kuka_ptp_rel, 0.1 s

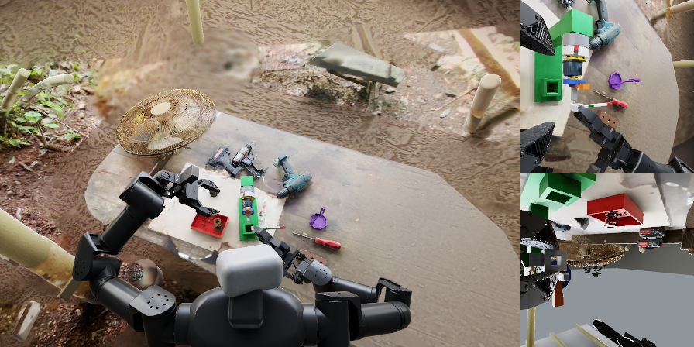R joints -23 -62 73 -127 50 19 -19, 396 -24 146, 67 74 1, -4 1 100, 28. L joints -60 58 -35 -117 39 57 -68, 444 115 297, 5 -76 -64, -100 -7 0, 84. Camera -123 -17 1357, 55 -2 -83, 0 -100 2

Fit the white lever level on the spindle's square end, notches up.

R: PTP_REL {A1 -0.10, A2 0.11, A3 -0.02, A4 -0.12, A5 0.05, A6 0.09, A7 0.11}
R: GRIP(0.0)
L: GRIP(84.9)
